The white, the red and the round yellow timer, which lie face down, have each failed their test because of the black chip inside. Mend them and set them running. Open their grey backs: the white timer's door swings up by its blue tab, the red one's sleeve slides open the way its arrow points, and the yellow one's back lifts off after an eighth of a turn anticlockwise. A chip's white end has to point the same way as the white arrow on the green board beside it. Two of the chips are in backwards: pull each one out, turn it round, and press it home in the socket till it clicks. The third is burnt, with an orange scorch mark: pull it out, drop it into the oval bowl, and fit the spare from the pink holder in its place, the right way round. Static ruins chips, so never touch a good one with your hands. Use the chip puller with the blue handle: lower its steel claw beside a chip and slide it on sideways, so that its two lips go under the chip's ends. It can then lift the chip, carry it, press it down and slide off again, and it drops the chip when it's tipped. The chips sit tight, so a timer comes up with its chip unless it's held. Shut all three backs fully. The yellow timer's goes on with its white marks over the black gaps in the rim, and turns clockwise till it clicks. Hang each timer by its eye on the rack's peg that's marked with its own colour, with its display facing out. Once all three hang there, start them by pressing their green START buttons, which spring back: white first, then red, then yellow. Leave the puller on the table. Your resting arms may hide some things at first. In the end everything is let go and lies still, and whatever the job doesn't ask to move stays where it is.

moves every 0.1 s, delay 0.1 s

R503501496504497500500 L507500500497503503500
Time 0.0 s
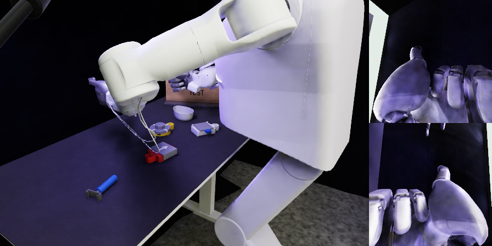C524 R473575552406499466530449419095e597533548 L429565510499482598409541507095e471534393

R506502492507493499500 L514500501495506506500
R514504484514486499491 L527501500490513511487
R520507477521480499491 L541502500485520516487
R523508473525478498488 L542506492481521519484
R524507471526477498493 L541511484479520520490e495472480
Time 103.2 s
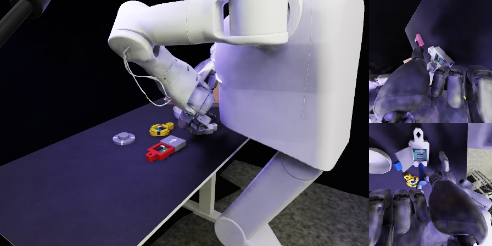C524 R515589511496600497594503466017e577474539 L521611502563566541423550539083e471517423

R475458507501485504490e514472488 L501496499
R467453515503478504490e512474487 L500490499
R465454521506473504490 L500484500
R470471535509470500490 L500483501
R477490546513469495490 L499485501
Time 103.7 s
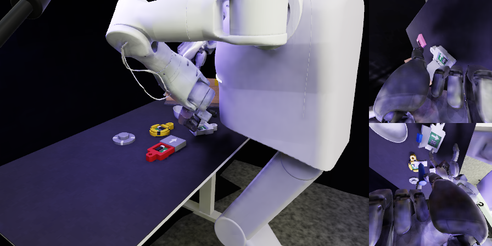C524 R499567521491600502599508510017e580466535 L521606501563566540423551538083e470513423

R490516550513476492490 L499490501
R499534549512482491490 L500494501e501491504
R503540539509488491490 L501496500e501492505
R504539530507492493490 L501498501
R503527515503496496490
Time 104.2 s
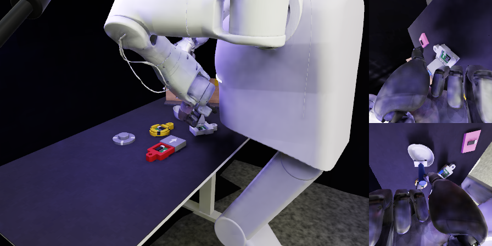C524 R497580543502598520591490540017e570474535 L521604501563566540423551538083e470509423

R501516503
R500507500
R500502500
hold
hold
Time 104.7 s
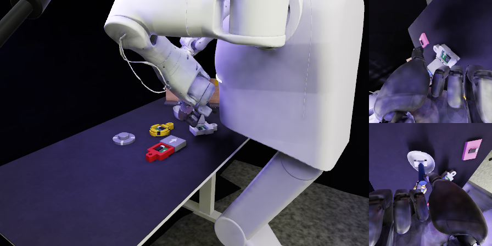C524 R498586545504598521590488541017e566479535 L521603501563566541423551538083e470509423

R500501498504498500490
R500503495508497500490
R501506489515494499490
R502508485521491498490
R504510483524489499490
R505512483526489500490
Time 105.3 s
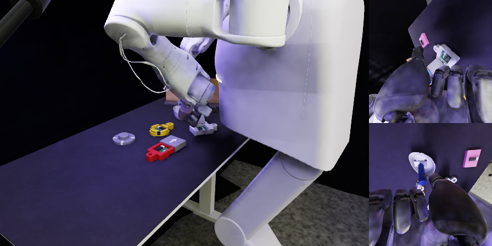C524 R498589540501589546585475546017e560474527 L521603501563566541423551538083e470509423

R506514485526490502490e484503484
R507516485526490503490e486512491
R507515488522492504490
R506514490519493504490
R505510494513496502490e492518503
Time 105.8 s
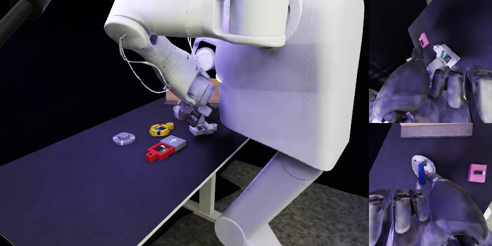C524 R501597534486559580579458545017e550477517 L521603501563566541423551538083e470509423

R503506496508497501490e501516514
R502503499504499501490
hold
hold
hold
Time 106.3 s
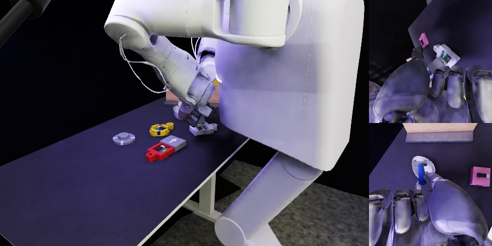C524 R502599532482550585578455543017e549481519 L521603501563566541423551538083e470509423

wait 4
R500496500
R500492500
R506483501496501499490e521488520
R512477501492501499490e532481528
R535476503479504498490
R555478501466505496490
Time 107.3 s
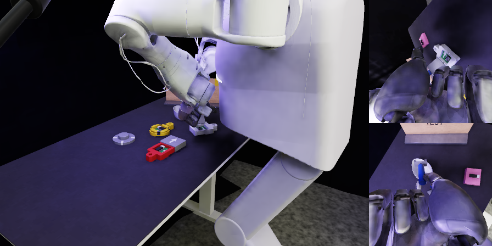C524 R511590532485564576578460549017e564475528 L521603501563566541423551538083e470509423

R562482502462505495490
R562487502461505495490
R562493501461505496490
R562497501462505496490
R550505501470505497490
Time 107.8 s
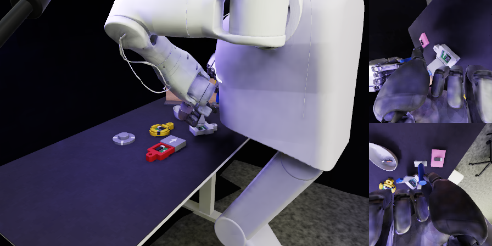C524 R541585532497598521580490559017e599468542 L521603501563566541423551538083e470509423

R536512501478503498490
R519514500488501498490e497511506
R505513500497500499490e486504503
R500506500
hold
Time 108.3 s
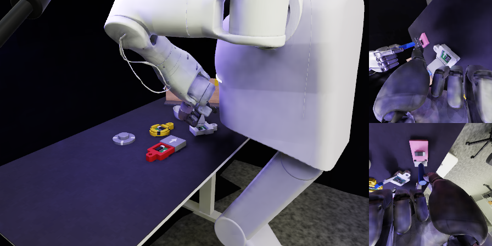C524 R554590532501600495582502557017e607475546 L521603501563566541423551538083e470509423

hold
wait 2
R500506499500501501490
R500513498
R500514499
R500513500
